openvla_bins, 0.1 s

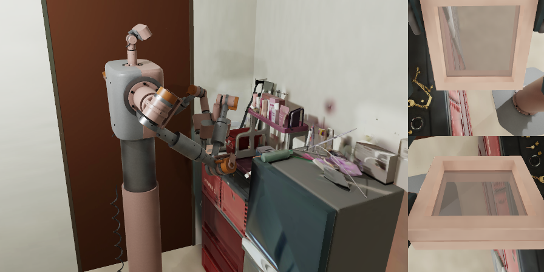R 43 52 1911, -8 75 66, 98 -7 20, 70. L 34 35 1958, 14 92 -37, -98 7 -20, 78. Camera 877, 0 -94 -34

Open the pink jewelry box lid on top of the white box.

128 128 128 128 128 128 224 130 133 125 127 128 128 255
